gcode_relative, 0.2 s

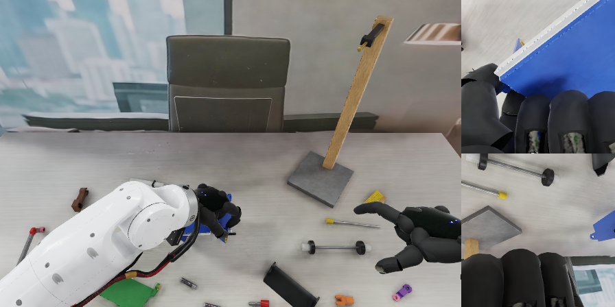R 318 -300 205, -9 64 -76, -98 6 17, 92, tips -65 -86 195, -56 -215 199, -19 -117 104, -9 -115 98, 5 -116 88. L 405 -18 106, -37 -45 -81, 92 -26 -27, 12, tips -12 146 196, -9 161 188, -13 122 113, 1 121 103, 13 122 90. Camera 90 -16 695, 69 -1 -73, -2 -100 0

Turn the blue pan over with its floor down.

T1 G91 G1 X16.2 Y21.3 Z-10.2 A6.7 B0.7 C-3.5 S84.1
T1 M100 (thumb) 8.4 -6.9 2.6
T1 M100 (index) 10.2 8.1 2.7
T2 G91 G1 X3.6 Y-0.7 Z15.1 A-6.3 B2.9 C2.1 S0.0
